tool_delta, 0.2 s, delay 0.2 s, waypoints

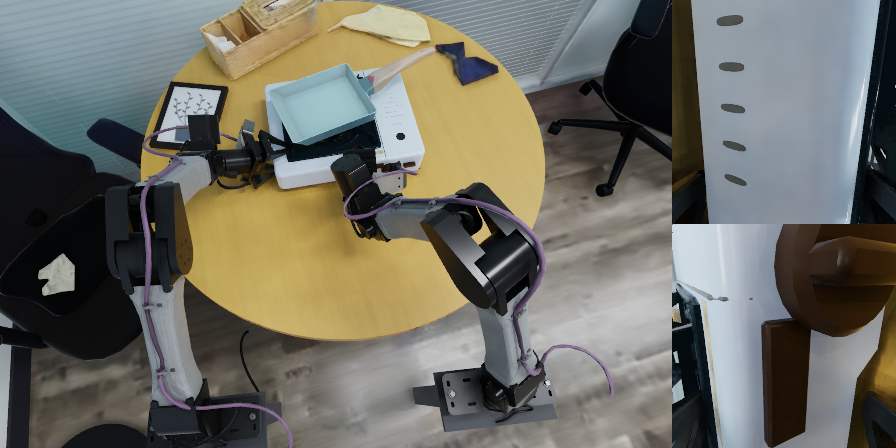R 44 761 479, 1 52 86, 9 85 -51, 79. L -137 763 500, 82 44 36, 43 -90 12, 79. Camera 813, -1 92 40, 100 1 0

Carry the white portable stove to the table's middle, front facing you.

R499493493503499499510 L503508492499501505511
